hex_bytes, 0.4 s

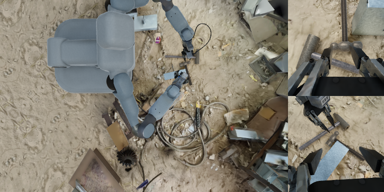R 283 1831 104, 37 80 47, 81 -2 -59, 83. L 333 1946 220, 16 81 -56, -96 -1 -29, 37. Camera 2022, -2 100 -4, 100 2 0

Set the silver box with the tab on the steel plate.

68271383A48384EC802BB7AD7C976A8057FF7FC9F0
